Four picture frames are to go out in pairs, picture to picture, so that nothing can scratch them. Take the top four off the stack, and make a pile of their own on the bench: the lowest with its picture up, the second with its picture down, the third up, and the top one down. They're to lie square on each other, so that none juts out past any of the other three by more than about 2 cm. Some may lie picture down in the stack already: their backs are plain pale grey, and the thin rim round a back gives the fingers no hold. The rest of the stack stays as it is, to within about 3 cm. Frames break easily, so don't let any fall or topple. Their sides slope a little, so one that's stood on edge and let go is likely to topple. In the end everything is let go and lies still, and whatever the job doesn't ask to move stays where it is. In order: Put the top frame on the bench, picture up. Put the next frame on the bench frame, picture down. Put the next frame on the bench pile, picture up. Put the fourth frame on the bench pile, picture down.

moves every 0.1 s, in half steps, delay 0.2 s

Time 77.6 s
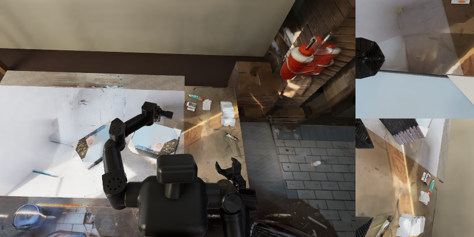C562 R583819342479555581597499526103e574754212 L472834422506598518476519405000e428737341

L518500504498504502500
L518502504496506502500
L516502504496504502500
L514500503
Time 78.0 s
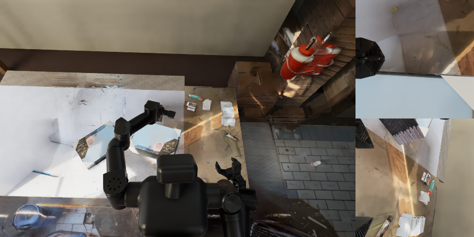C562 R583819342479555581597499526103e574754212 L474834422505599515473516405000e433737342

L508500501
hold
hold
hold
